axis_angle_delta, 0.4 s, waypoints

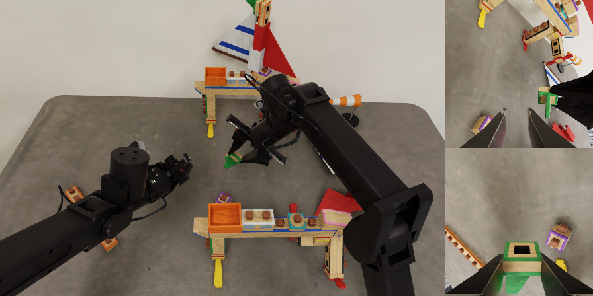R 454 -24 160, 9 56 -82, -27 -78 -56, 31. L 397 92 179, 73 -49 -47, 5 -65 75, 19. Camera 6 11 716, 65 0 -76, 2 -100 1

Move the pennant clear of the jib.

right position: -0.1 1.2 1.0; rotation: 0.91 -0.26 0.33 3.1; gripper: 0.0
left position: -0.2 -3.7 0.4; rotation: -0.45 -0.58 -0.68 6.5; gripper: 2.0
